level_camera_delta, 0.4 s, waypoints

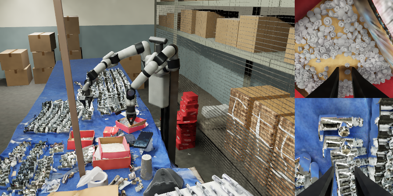R -443 715 1775, 1 100 -2, -100 1 5, 29. L -114 784 1642, 0 100 1, -16 -1 99, 18. Base. Camera 808, 0 34 94, 100 0 0

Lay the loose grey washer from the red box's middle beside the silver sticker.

R500500500500500500499 L500503500500500500501 B500500500
